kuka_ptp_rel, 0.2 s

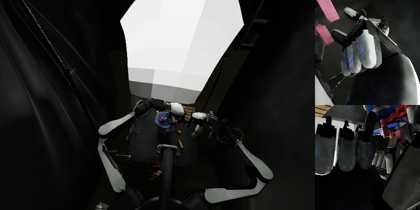R joints -1 -50 66 26 -33 -66, 413 -153 152, -44 75 -49, -90 -35 27, 64, tips 35 117 71, 40 28 78, 22 74 4, 36 74 -10, 49 73 -28. L joints -2 -82 88 -58 43 116, 425 -55 188, -56 -27 -78, 47 -88 -3, 14, tips 24 -90 82, 24 -49 83, 23 -73 23, 40 -70 13, 57 -68 2. Camera -108 38 1168, 56 4 -83, 11 -99 3

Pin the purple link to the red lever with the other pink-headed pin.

R: GRIP(69.8)
L: PTP_REL {A1 0.01, A2 0.01, A3 -0.28, A4 0.14, A5 -0.26, A6 -0.22}
L: GRIP(0.0)
